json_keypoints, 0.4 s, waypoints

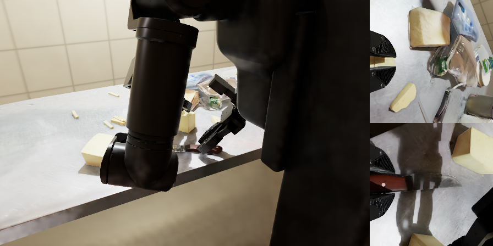R 225 32 22, 39 52 -76, 80 -59 1, 33. L 384 12 81, 44 -66 -61, -83 -56 0, 14. Camera -426 426 504, 79 -40 -47, -45 -89 0
{"right": {"points": [178.0, -30.0, 113.2, 203.3, 47.9, 21.6, 245.9, 16.4, 22.0]}, "left": {"points": [331.4, 90.9, 154.5, 370.0, 2.7, 80.9, 398.6, 21.9, 80.9]}}

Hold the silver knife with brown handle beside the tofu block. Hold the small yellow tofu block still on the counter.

{"right": {"points": [176.6, -28.6, 114.1, 214.0, 39.8, 22.2, 230.1, 28.0, 22.2]}, "left": {"points": [331.5, 88.4, 148.6, 370.2, 0.2, 75.0, 398.6, 19.5, 74.8]}}
